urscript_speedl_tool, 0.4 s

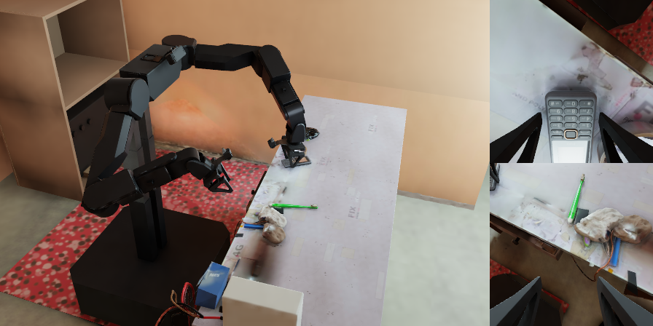R -57 1048 1402, 70 70 13, 17 1 -99, 59. L 182 1148 1695, -9 100 -3, -28 0 96, 61. Camera 1167, 0 56 83, 100 0 0

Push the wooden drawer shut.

speedl(in_tool([0.000, 0.000, 0.000, 0.00, 0.00, 0.00]), a=5) # right
rq_move(102) # right
speedl(in_tool([0.000, 0.000, -0.042, 0.00, 0.01, 0.00]), a=5) # left
rq_move(98) # left
